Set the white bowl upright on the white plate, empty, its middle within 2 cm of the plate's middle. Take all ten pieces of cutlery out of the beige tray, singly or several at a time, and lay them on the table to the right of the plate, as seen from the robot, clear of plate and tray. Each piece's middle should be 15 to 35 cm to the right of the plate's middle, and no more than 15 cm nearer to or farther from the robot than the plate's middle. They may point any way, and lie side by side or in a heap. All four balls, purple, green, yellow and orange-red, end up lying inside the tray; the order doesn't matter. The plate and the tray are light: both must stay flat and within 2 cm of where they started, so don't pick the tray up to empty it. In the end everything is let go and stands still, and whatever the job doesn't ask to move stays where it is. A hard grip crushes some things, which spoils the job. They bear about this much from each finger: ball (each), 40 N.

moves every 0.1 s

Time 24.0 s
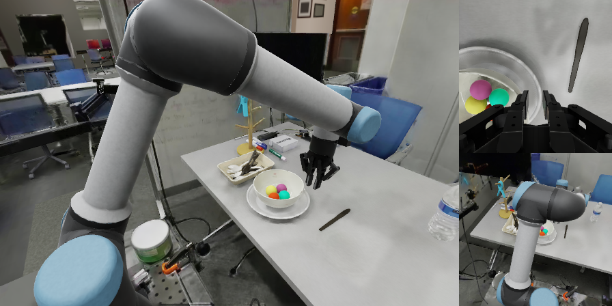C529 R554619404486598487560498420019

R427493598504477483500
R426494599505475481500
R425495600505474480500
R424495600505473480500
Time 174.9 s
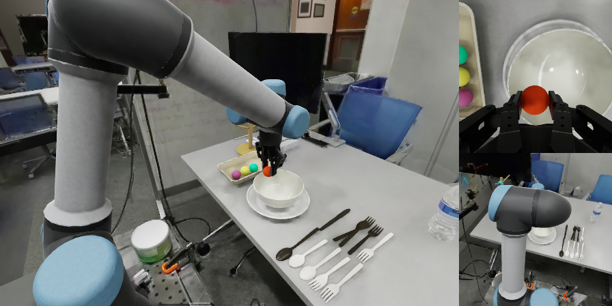C529 R522616422499600500553500415034

R480491525
R487493518
R492495511
R496496507
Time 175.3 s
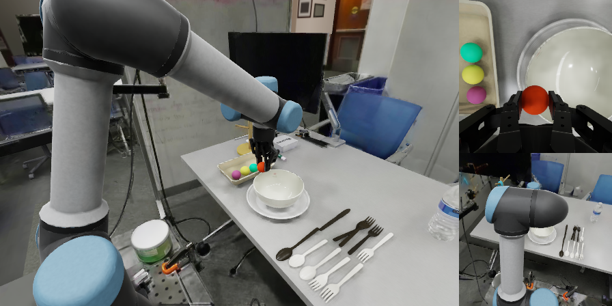C529 R519615427500600500553500415034

R498496504
R499497503
R499497503
R500497502
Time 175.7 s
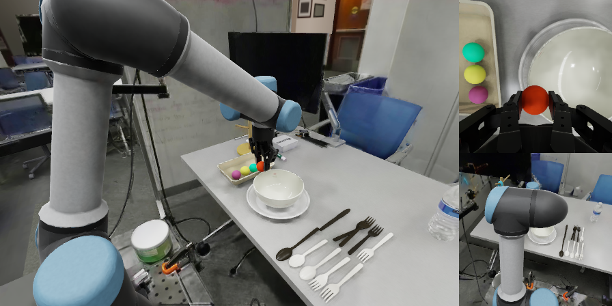C529 R518615427500600500553500415034

R500497502
R500498501
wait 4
R501500504
R501500509
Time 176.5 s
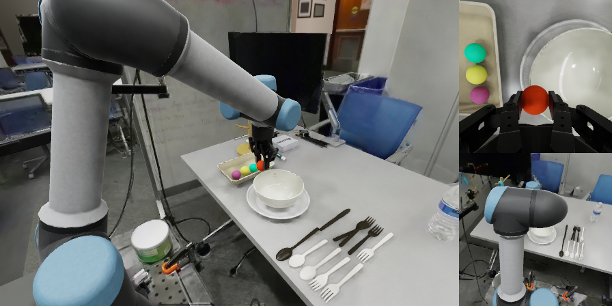C529 R518614428500600500553500415034

R503500523
R504501535
R506501555
R508502571
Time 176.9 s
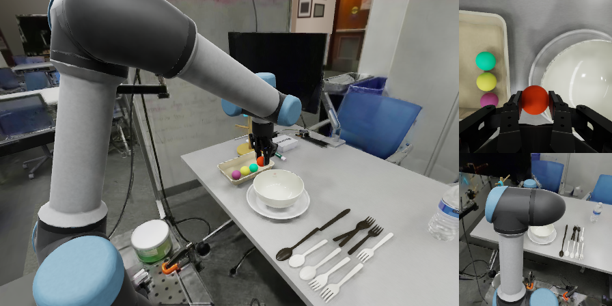C529 R519614436500600500553500415034

R509504583
R509506590
R508517582
R507527572
